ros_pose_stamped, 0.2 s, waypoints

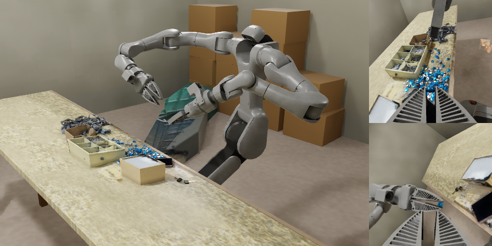R 475 7 272, -27 89 -37, 50 -19 -84, 23. L 444 111 198, 54 -61 -58, -83 -51 -23, 15. Camera 961 1686 797, -32 -88 -34, -94 34 0
right_pose: {position: {x: 0.4754, y: 0.0068, z: 0.2719}, orientation: {x: -0.771, y: -0.296, z: -0.043, w: 0.562}}
right_gripper: {position: 0.0234}
left_pose: {position: {x: 0.4439, y: 0.1113, z: 0.1979}, orientation: {x: 0.750, y: -0.477, z: 0.441, w: 0.129}}
left_gripper: {position: 0.0146}

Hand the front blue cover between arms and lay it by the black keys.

right_pose: {position: {x: 0.4752, y: 0.0069, z: 0.2718}, orientation: {x: -0.772, y: -0.296, z: -0.043, w: 0.561}}
right_gripper: {position: 0.0239}
left_pose: {position: {x: 0.4434, y: 0.1380, z: 0.1744}, orientation: {x: 0.780, y: -0.472, z: 0.394, w: 0.117}}
left_gripper: {position: 0.0123}
